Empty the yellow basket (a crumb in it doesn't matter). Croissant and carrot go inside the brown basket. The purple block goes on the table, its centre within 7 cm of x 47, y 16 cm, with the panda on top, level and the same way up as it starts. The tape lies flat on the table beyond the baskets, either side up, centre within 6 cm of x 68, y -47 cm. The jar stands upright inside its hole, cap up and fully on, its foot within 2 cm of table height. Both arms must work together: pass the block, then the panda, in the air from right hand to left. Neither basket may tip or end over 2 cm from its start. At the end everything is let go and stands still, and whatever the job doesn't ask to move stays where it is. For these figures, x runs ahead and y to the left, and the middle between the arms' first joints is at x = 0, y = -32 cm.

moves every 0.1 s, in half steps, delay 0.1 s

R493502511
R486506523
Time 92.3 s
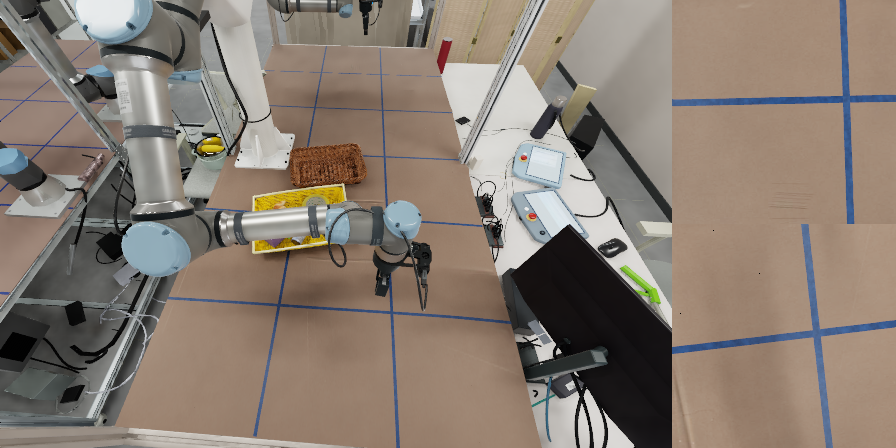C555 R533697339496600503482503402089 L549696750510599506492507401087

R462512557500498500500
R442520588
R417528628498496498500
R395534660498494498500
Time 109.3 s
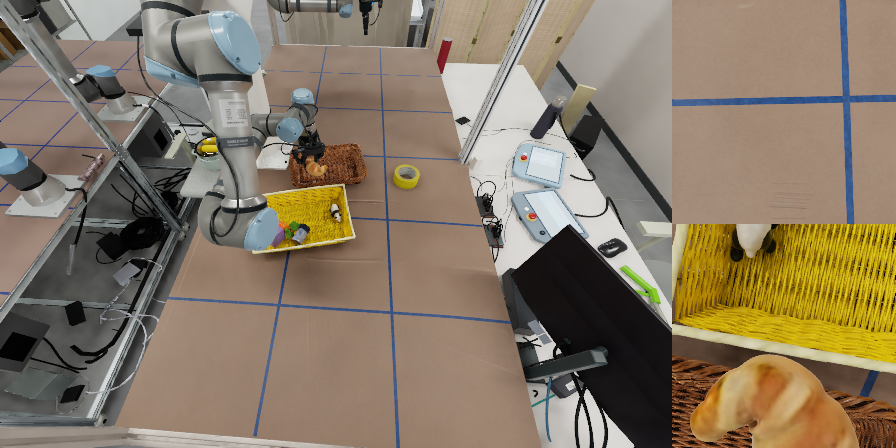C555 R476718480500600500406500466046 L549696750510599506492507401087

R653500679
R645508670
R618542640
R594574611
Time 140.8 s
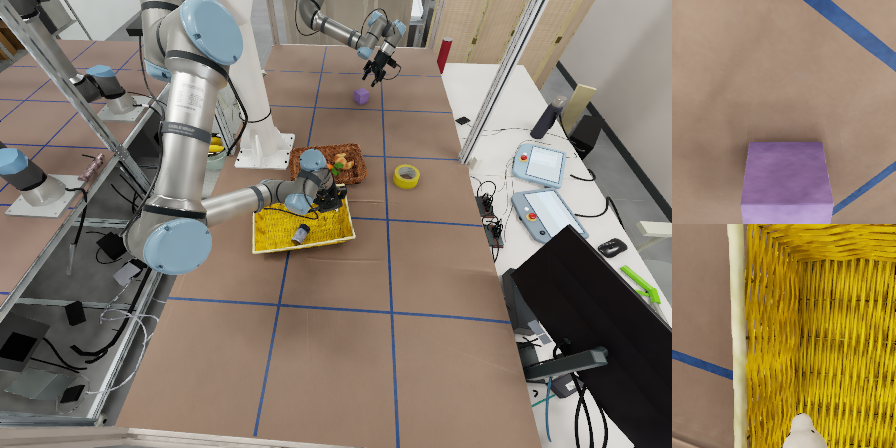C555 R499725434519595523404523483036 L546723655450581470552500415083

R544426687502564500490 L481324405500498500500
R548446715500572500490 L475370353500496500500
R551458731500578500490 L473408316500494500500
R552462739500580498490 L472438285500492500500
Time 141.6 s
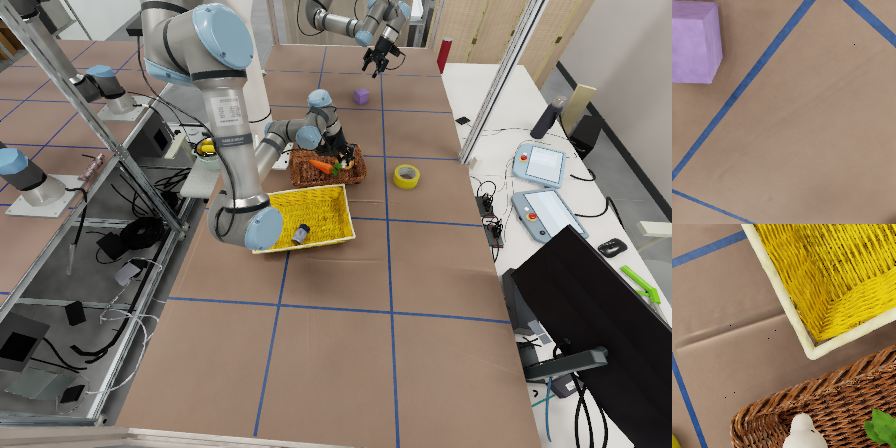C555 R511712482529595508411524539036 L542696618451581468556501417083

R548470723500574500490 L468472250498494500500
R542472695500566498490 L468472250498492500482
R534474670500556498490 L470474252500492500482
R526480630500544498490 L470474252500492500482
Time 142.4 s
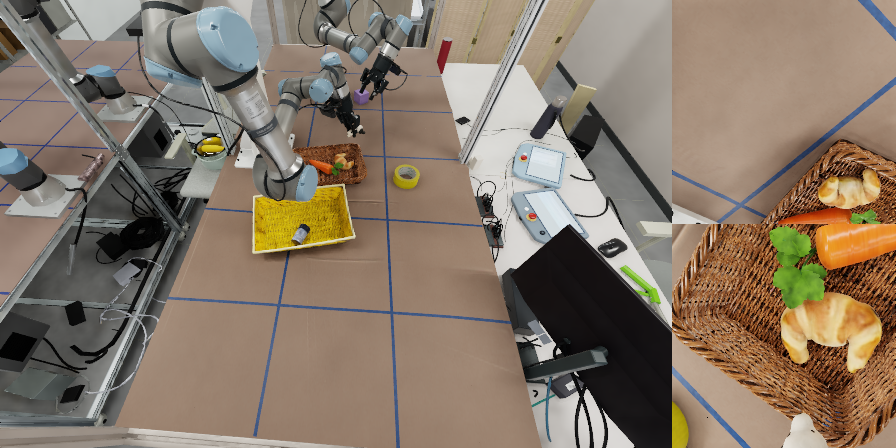C555 R520707521530595495438524575036 L535689559454581465560500420065

R501496512 L478482329500496500500
R499498508 L482486369
R498498506 L487490403
R498498504 L492494438
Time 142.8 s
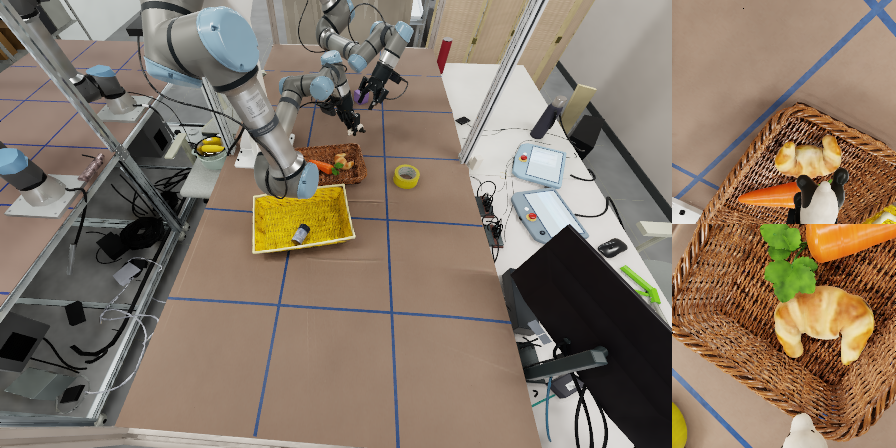C555 R521707523530595494439524576036 L532687538454581464562500421065

L495496464
L499498480
L499500490
L500500494
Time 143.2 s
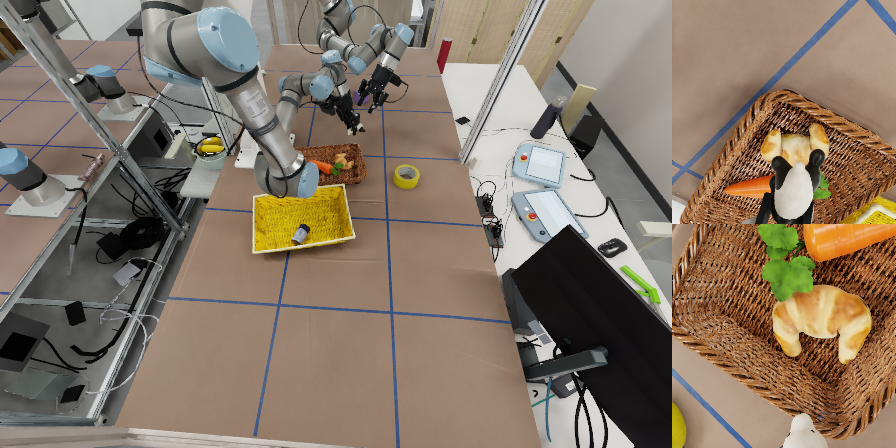C555 R520707523530595494439524576036 L532687532454581464562500422065

hold
hold
hold
hold
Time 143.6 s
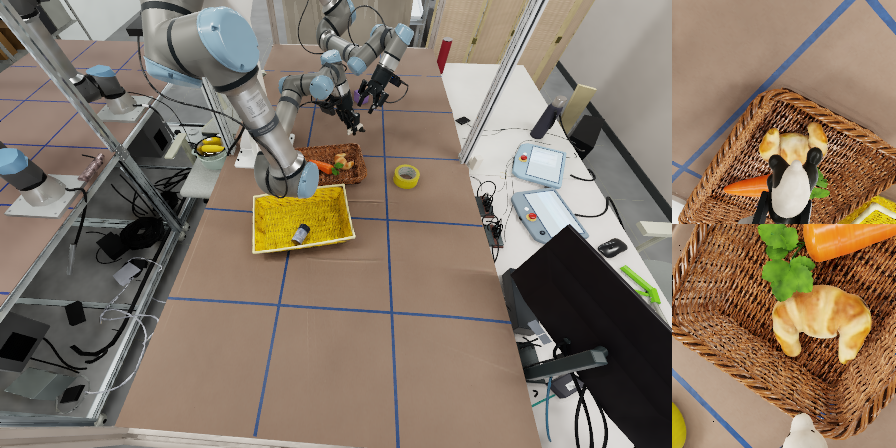C555 R520707523530595494439524576036 L532687532454581464562500422065

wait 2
L500516500500502500500
L498532496500508500500
L493564490500514500500
L487590485500520500500
L478598480500518500500
L468598476500514500500
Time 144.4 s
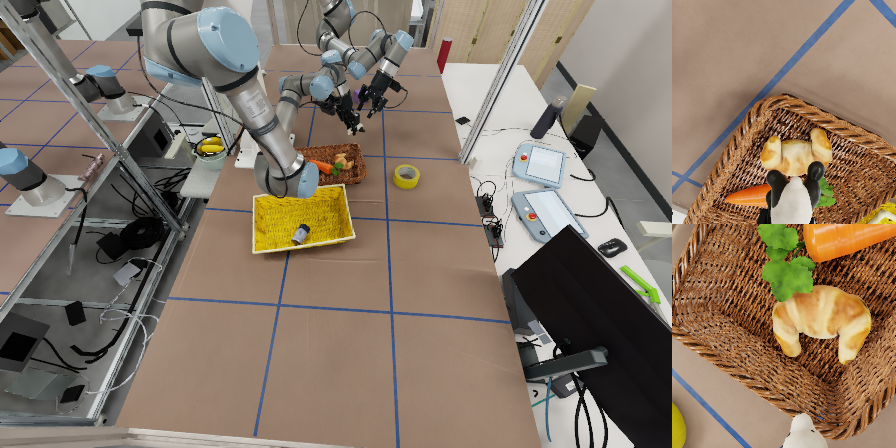C555 R520707523530595494439524576036 L531693531453581466558500419065

L468580476500508500500
L470562480
L479542485
L487524491
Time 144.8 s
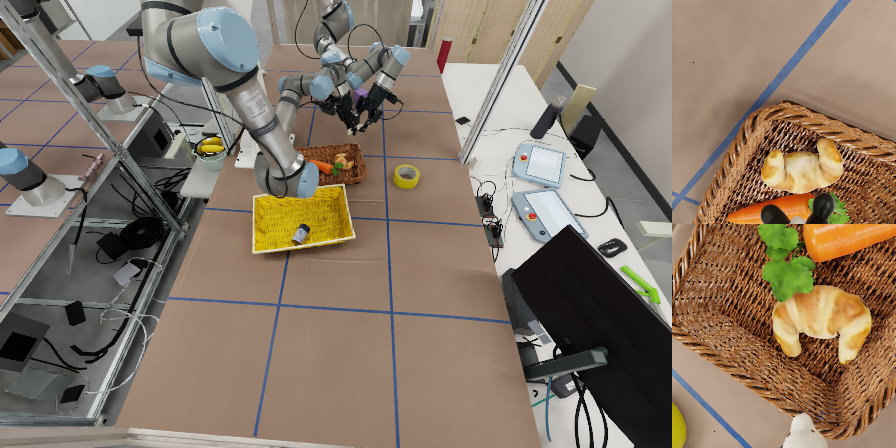C555 R520707523530595494439524576036 L527703528451581469555500416065

L494514496500500500460
L498506500500500500460
L500504500500500500460
L500502502
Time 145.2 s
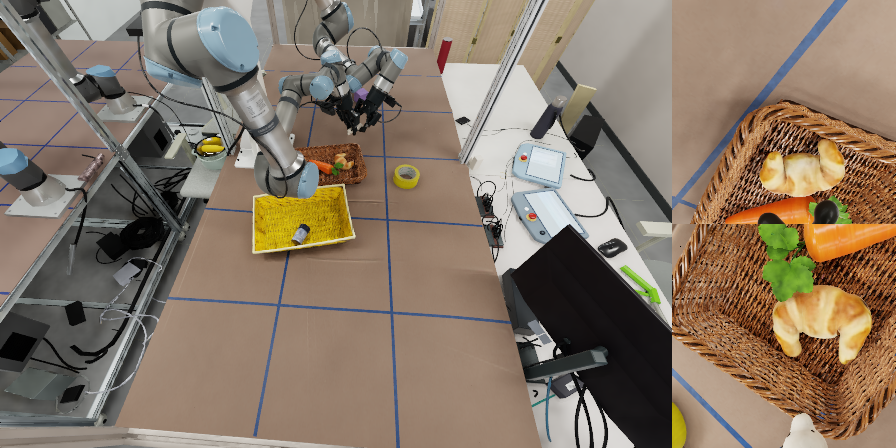C555 R520707523530595494439524576036 L526705527451581469554500416058

L500502502500500500460
L500502502502500502460
L500502502502500502460
L498502502502500502460
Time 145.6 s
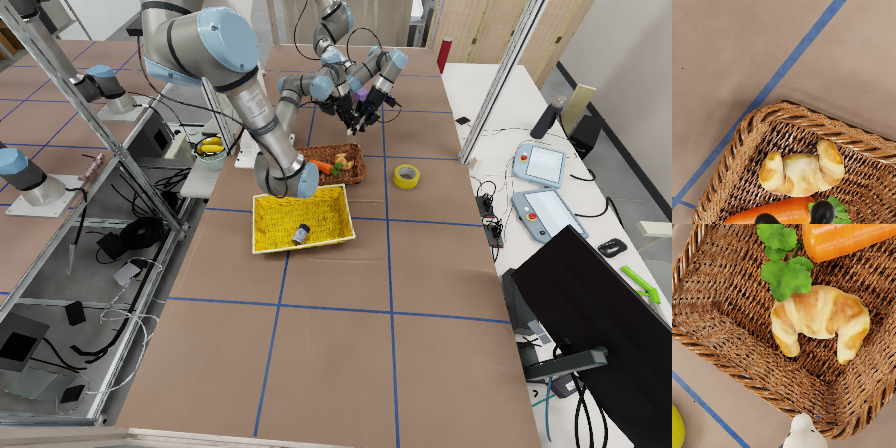C555 R520707524530595494439523576036 L526705527451581469554500416039

hold
hold
hold
hold
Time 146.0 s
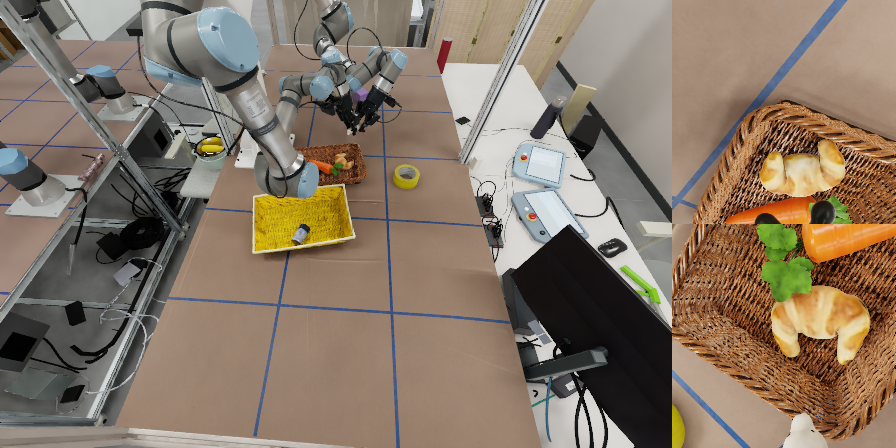C555 R520707523530595494439523576036 L526705527451581469554501416039

R502500500500500498528
R502498500500500498528
R502498500500500498528
R502498500500500500528
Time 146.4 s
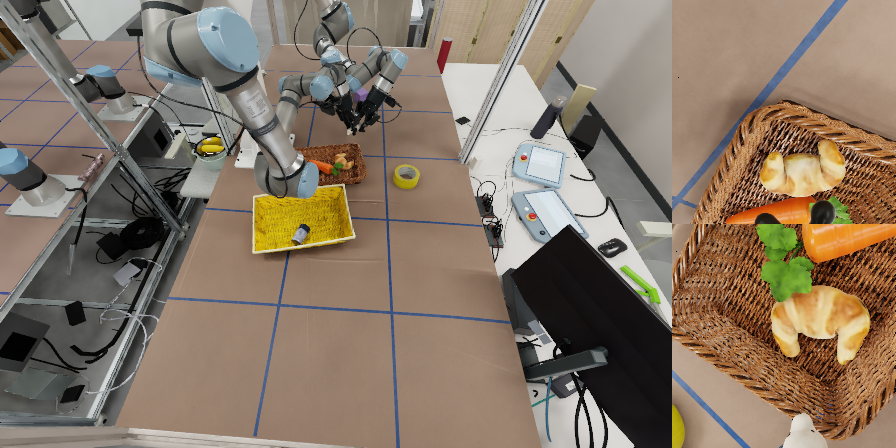C555 R520707523530595494439524576039 L526705527451581469554501416039

R492488497500500500521 L513500509
R484476495500500500505 L525500518
R462458473496500504500 L548500553500502500490
R442446452494498506500 L572496585
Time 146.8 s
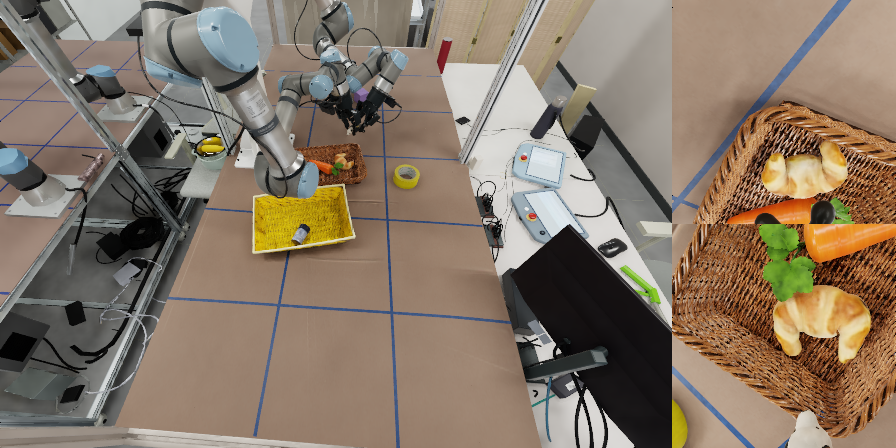C555 R520705523530595494439524576064 L527706528451581469554501416039

R427464403485494517500 L568496639500508500490
R418486362478490524500 L557496682500512500490
R413514322470486532500 L540494716498518500490
R413530294465484537500 L527494737498520500490
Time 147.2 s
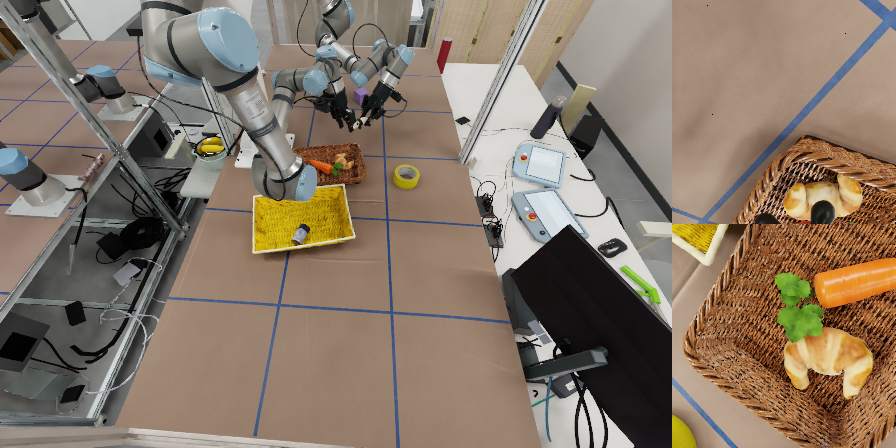C555 R512701513525596490436524573063 L534706542450581471552501414039

R412542278461482539500 L520492747498522500490
R409548268459482539500 L514492752498522500490
R409550264457482539500 L512492754498522500490
R408550262457482539500 L511492756498522500490
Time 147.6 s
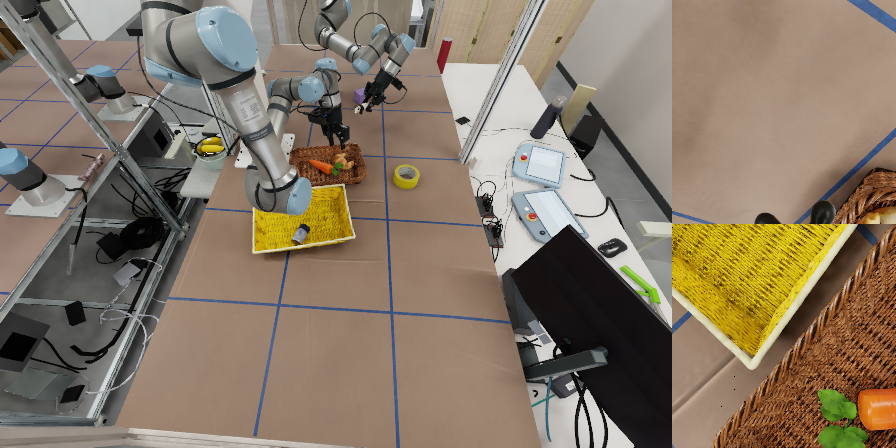C555 R502705488511596476428525564063 L537706571447581475544501410039

R410550262455482537511 L511492756500522500490
R410550262455482537511 L511492756500522498490
R415548272456482535511 L509492756500522498490
R418546281456482533511 L509492756500522500490
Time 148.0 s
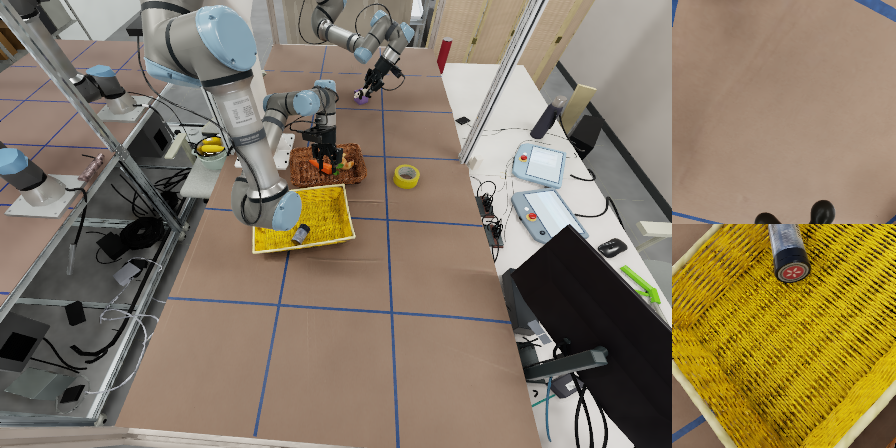C555 R491712459499591459419524554068 L539705601445581480535501406039

R428540309462484529500 L508492746498522500490
R436534334466486525500 L509492736498520500490
R451526373475490520500 L507492706498518500490
R463518406481492513500 L507494680500516500490
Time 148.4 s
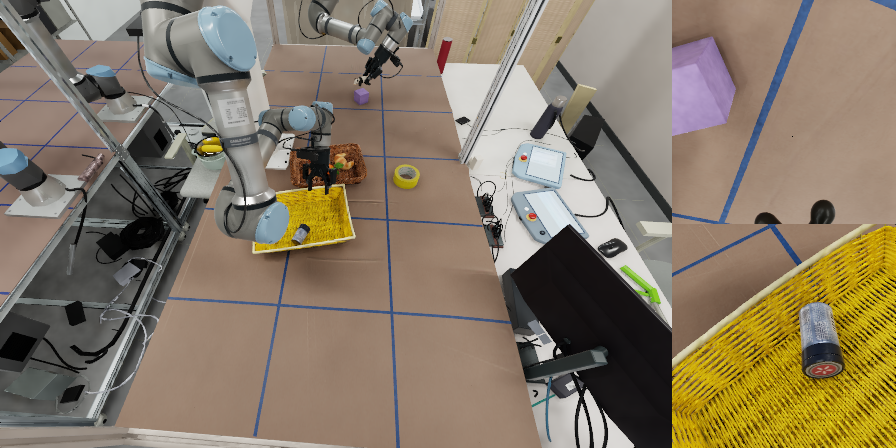C555 R482717435491582444413522545074 L540705631444581485526500403039

R476512440489494509500 L504494636500512500490
R485506465492496505500 L504496604500508500490
R493504482 L503498566
R495502492 L501498540
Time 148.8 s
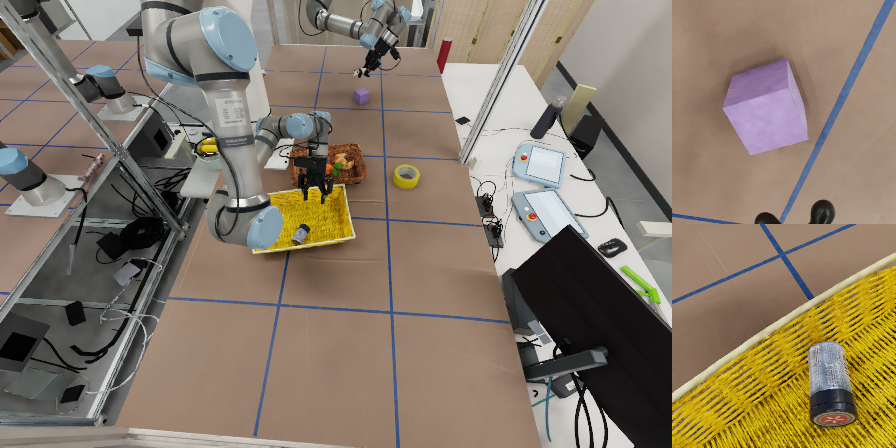C555 R479719427490578439411520541074 L541704649443581488521500402039

R498500496 L502498522
L501498512
L501498508
L500498506
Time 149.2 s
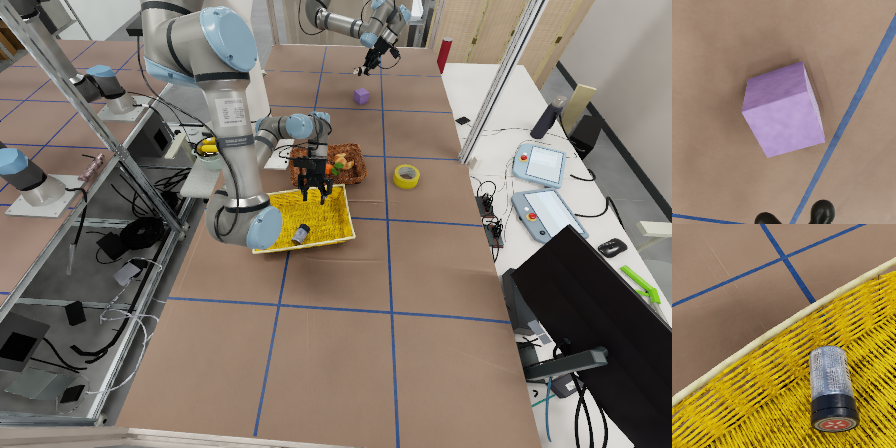C555 R479719426490578438411520541074 L541704652443581488520500402039

L500498504
hold
hold
hold
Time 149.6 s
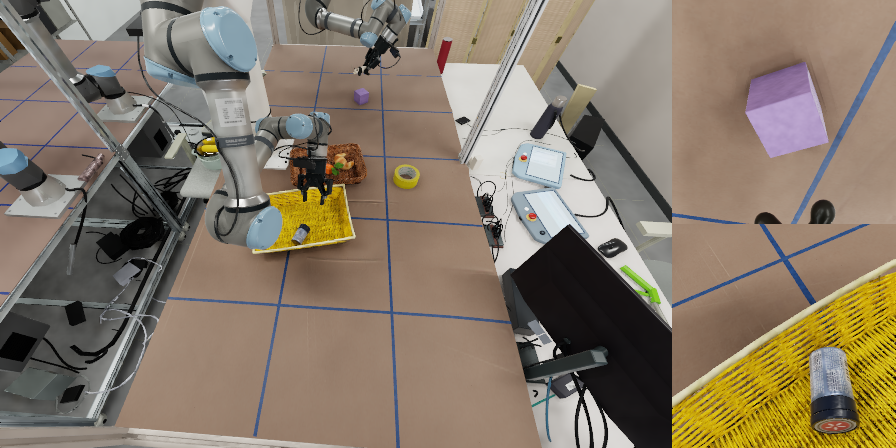C555 R479719426490578438411520541074 L541704653443581488520500402039

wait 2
R493508490 L500512500
R487514481 L500524500
R469532456 L500558502
R453546435 L498588502
R442562416 L496612502
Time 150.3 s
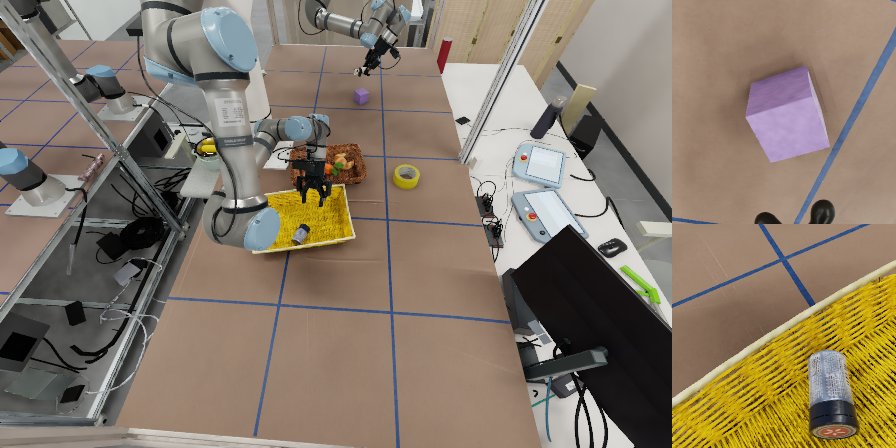C555 R477720423489578438411520541074 L541707653443582488520500402039

R435574406 L496624504
R446588418 L496616502
R457600435 L496602502
R471598456 L496580500
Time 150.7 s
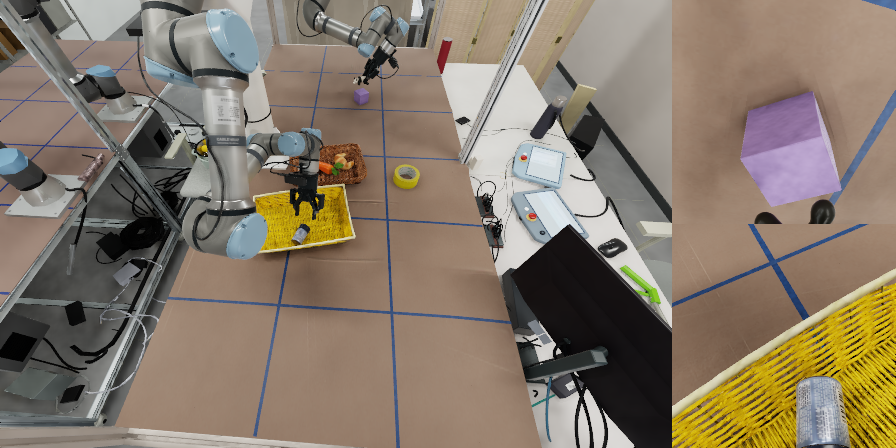C555 R470729414490578438411520541074 L541720653443582488520500402039

R482594473 L496560500
R491576485 L496540500
R495562490 L498526500
R498542494 L498516498500498500526
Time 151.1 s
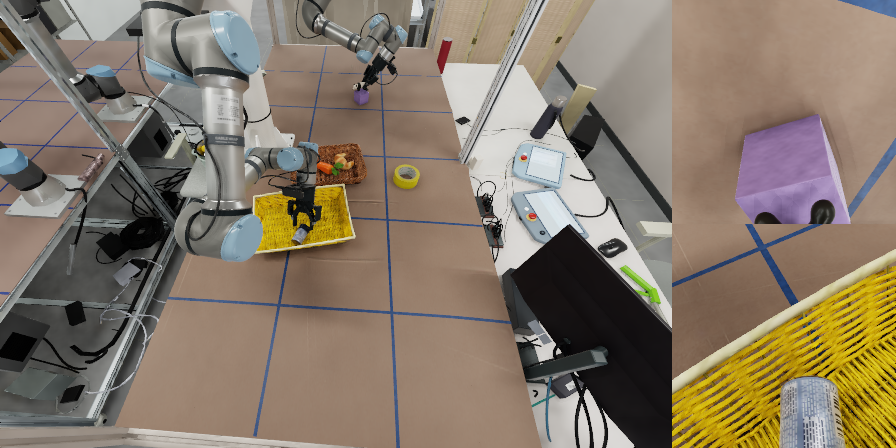C555 R467740410490578438411520541074 L541728653443582488520500402039

R500526496 L498510498500498500526
R500514498500500500460 L498508498500500500526
R500506500500500500460 L498506498500500502526
R500504500500500500460 L498504500500500502522
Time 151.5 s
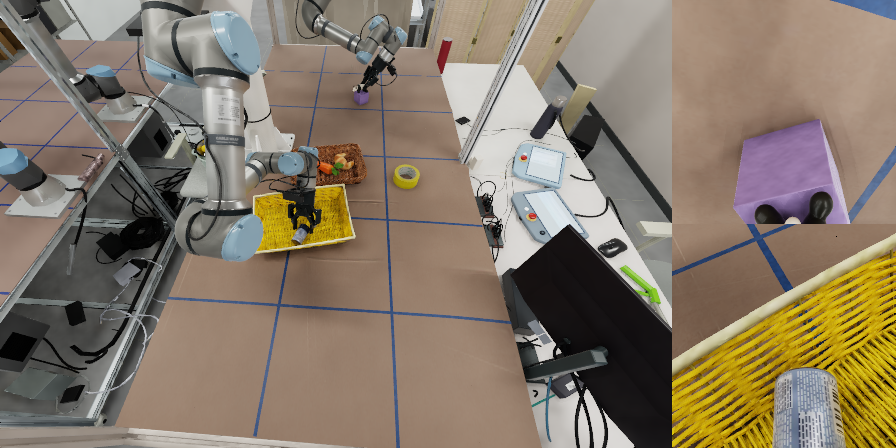C555 R467743409489578438411520541074 L541729653443582488520500402051

L498502500500500502507
R500502500500500500460
R500502500500500500460
R500500500500500500460
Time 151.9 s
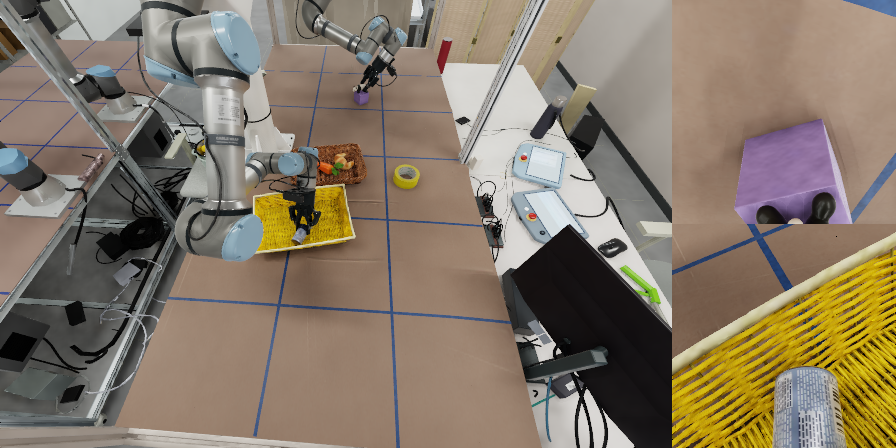C555 R467744409490578438411520541046 L540729653443581488521500402065

R500500500500500500460
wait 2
R500486500 L506488502
R500472500 L512478501
R500436500 L527446506
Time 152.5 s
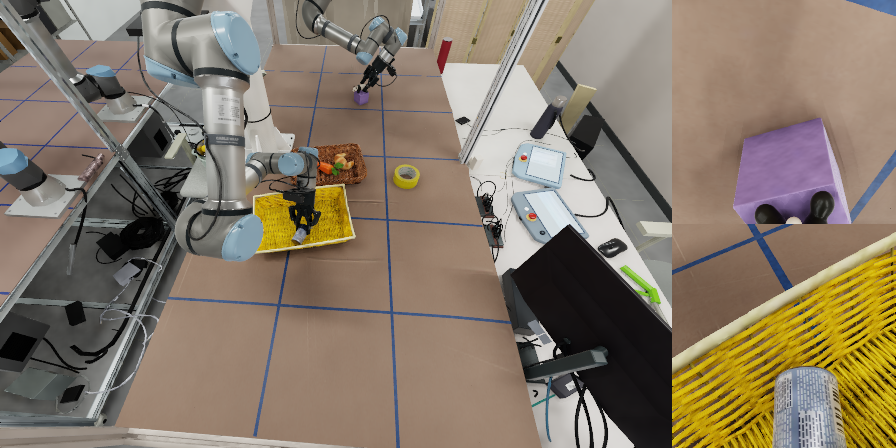C555 R467743409490578438411520541046 L540729653442581488520500402066

R500402500 L541416509
R508372505504506500490 L537382509
R517352511506510498490 L531356508
R551364534517528491490 L514354505
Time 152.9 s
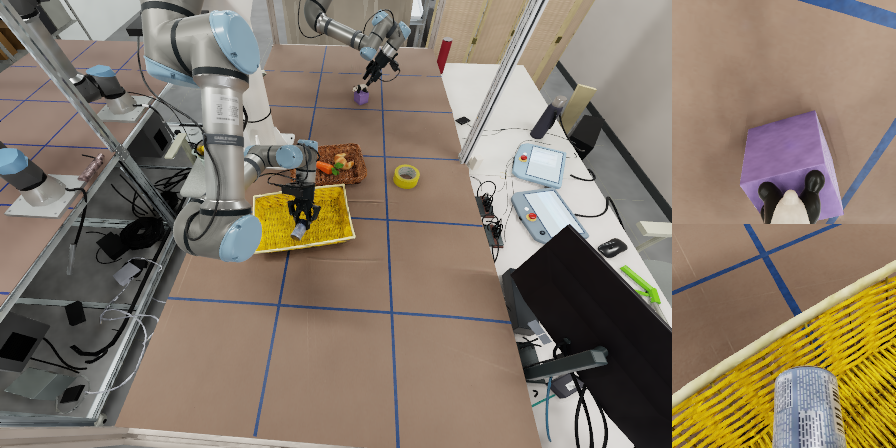C555 R467734410489578439411520541046 L544721654443581488520500402066

R582382556527544484490 L504360502
R627416587540564471490 L498388500
R658442611549580462490 L494414500
R684462627553590452490 L496444500
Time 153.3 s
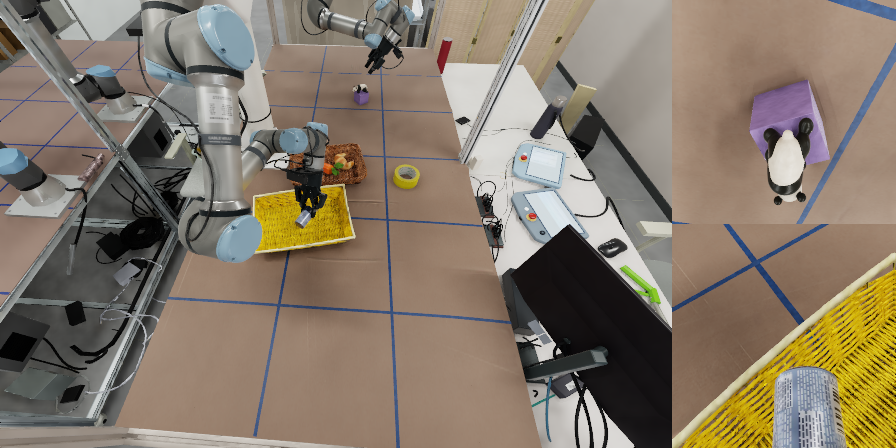C555 R476720416485585449420520557046 L545704654443581488520500402066

R698472634552596444490 L498466500
R707478637550598438490 L500482502
R711478639543598433490 L500490502
R713480639537598429490 L500494502
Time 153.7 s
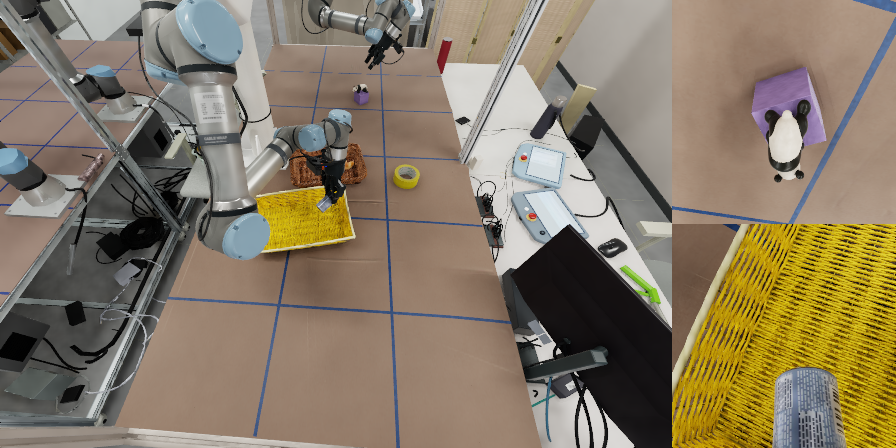C555 R499717432491596474453519586046 L544699654443581488520500402066

R713480639531598426490
R713480637522596422490
R713480637516596421490
R713478637506594419490
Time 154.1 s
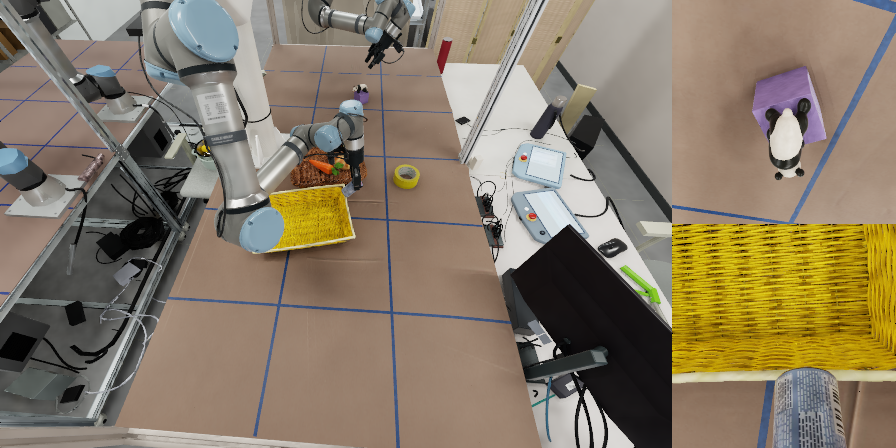C555 R524715448513598486497515599046 L545699654443581488520500402066

R711480637498594418490
R709478637488592419490
R709478637480592421490
R696476630475586428490
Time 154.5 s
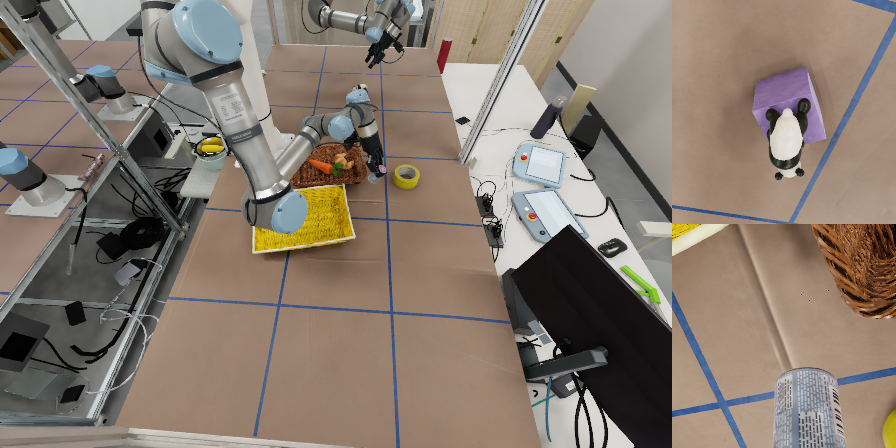C555 R550713464537589475540509591046 L545699654443581488520500402066

R686476625469580434490
R660476609468568444490
R637478594469558454490
R601480571473544466490
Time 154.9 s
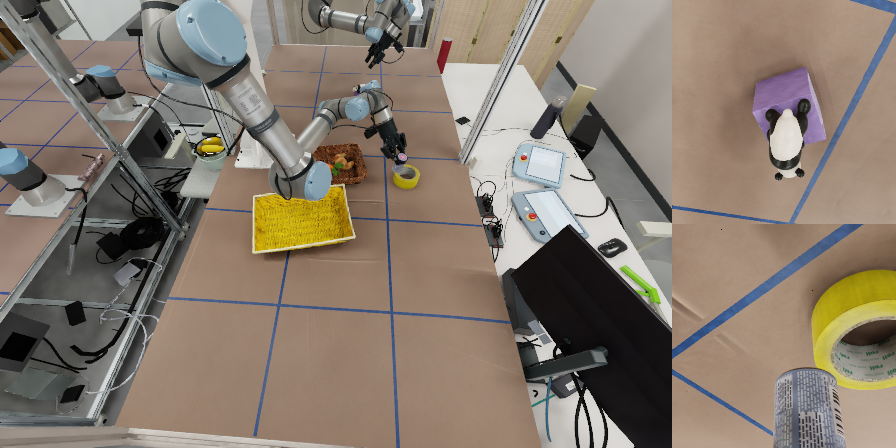C555 R573712479547573450570503571046 L545699654443581488520500402066

R574484553480534475490
R547488533487522485490
R528492520491512491490
R513494511496506496490
